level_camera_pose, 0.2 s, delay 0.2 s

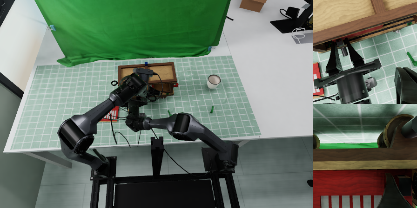R -122 866 528, -9 34 94, -100 1 -9, 27. L -42 727 458, 13 91 39, 97 -4 -22, 0. Camera 951, 1 88 48, 100 -1 0
R470716382491534594400501491027 L490682364513591539597496478000

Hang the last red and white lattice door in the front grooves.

R479711374497539592400500497027
